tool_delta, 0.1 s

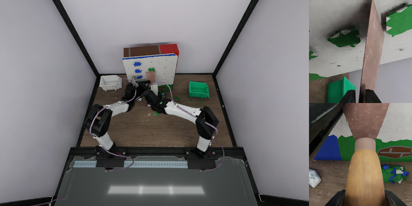R -15 751 537, -9 52 85, 99 -4 13, 28. L -49 718 616, 61 7 79, 28 -95 -13, 7. Camera 958, -1 85 52, 100 1 0

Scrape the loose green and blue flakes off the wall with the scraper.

R523499476503509507472 L504539489493505502497
